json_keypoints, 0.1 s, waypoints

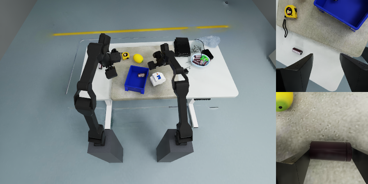R 581 -134 19, 41 31 -86, 43 -89 -11, 58. L 396 179 228, 37 -8 -93, -89 -33 -33, 43. Camera -192 8 920, 50 0 -86, -1 -100 -1
{"right": {"points": [531.8, -171.1, 121.8, 563.7, -99.2, 23.1, 597.6, -169.0, 14.1]}, "left": {"points": [352.1, 188.6, 339.4, 368.3, 169.1, 217.9, 424.5, 189.8, 238.6]}}

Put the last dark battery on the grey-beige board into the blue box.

{"right": {"points": [530.8, -170.9, 135.7, 565.8, -104.7, 36.3, 594.1, -164.1, 28.7]}, "left": {"points": [351.9, 188.4, 340.0, 367.7, 168.9, 218.3, 424.5, 190.3, 239.2]}}
